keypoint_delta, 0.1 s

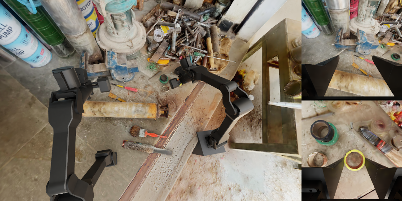R 220 734 427, -13 94 31, 91 -1 41, 48. L -261 487 281, -12 64 76, 99 -1 16, 86. Camera 766, 2 93 36, 100 -3 0

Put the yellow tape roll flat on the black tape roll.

R500486500539500517461500482 L500500500500500500500500500
